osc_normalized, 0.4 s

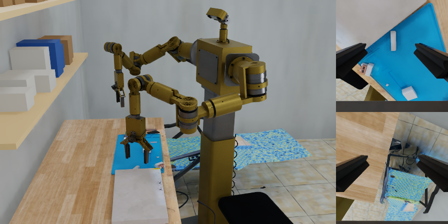R 424 -462 86, -1 0 -100, 4 -100 0, 91. L 515 265 52, -1 0 -100, 65 -76 0, 91. Camera 902 1735 853, -33 -88 -34, -94 35 0

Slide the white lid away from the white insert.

[0.000, 0.000, 0.000, 0.000, 0.000, 0.000, -1.00, 0.003, -0.003, -0.003, 0.000, 0.000, 0.000, -1.00]
